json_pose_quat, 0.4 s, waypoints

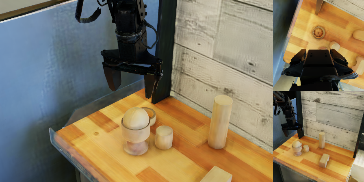R 343 234 100, 10 0 -99, 44 -90 5, 56. Camera 31 -148 416, 53 64 -55, 77 -64 0
{"arm": {"position": [0.343, 0.234, 0.100], "rotation": [0.014, 0.973, 0.226, 0.048], "gripper": 0.056}}

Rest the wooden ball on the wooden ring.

{"arm": {"position": [0.325, 0.206, 0.110], "rotation": [0.000, 0.952, 0.306, 0.001]}}
